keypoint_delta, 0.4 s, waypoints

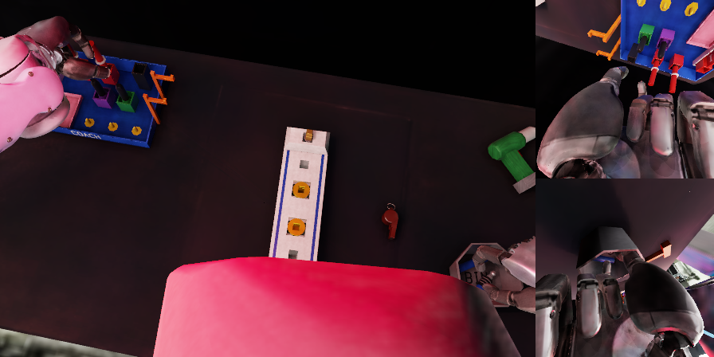R 366 761 97, -26 96 2, 20 8 -98, 19, tips -49 -74 198, -46 -101 197, -28 -75 101, -8 -76 93, 11 -84 84. L -288 634 433, 26 94 23, -66 0 75, 32, tips -49 74 196, -47 115 195, -28 79 96, -7 80 91, 13 87 82. Camera 790, 0 94 34, 100 0 0

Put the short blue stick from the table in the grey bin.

R500480500499499504501500496i500501500 L500500500498500504504500497t500500500i500499500r500500500
